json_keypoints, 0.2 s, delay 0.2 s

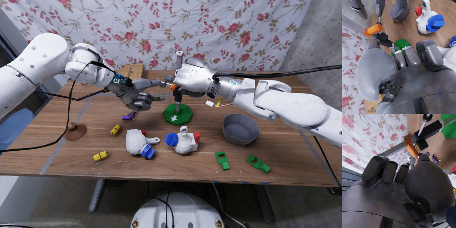R 551 11 223, 73 27 -63, -31 -68 -66, 34, tips -41 -140 236, -41 -184 236, -13 -138 139, 5 -143 129, 24 -148 124. L 578 63 168, 14 -99 -10, -8 9 -99, 45, tips -59 142 226, -60 196 227, -25 148 130, -6 152 122, 12 163 111. Camera 111 24 538, 69 1 -73, 0 -100 -1
{"right": {"points": [463.1, -20.5, 298.0, 559.4, 29.7, 240.5, 542.6, -6.9, 205.3], "thumb": [-40.6, -139.9, 235.7], "index": [-40.8, -183.6, 236.4], "middle": [-12.8, -138.4, 139.2], "ring": [5.0, -143.4, 129.3], "little": [24.2, -148.4, 123.5]}, "left": {"points": [561.3, 181.6, 180.0, 575.5, 66.2, 136.3, 580.4, 60.6, 200.4], "thumb": [-59.0, 141.6, 226.5], "index": [-59.7, 196.4, 226.7], "middle": [-24.9, 147.8, 130.0], "ring": [-5.8, 152.2, 122.3], "little": [12.5, 162.8, 111.0]}}

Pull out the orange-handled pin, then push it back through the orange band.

{"right": {"points": [481.4, -7.6, 279.5, 576.9, 40.8, 219.0, 560.9, 1.1, 186.1]}, "left": {"points": [561.4, 181.7, 180.0, 575.6, 66.2, 136.9, 580.4, 60.6, 199.7]}}
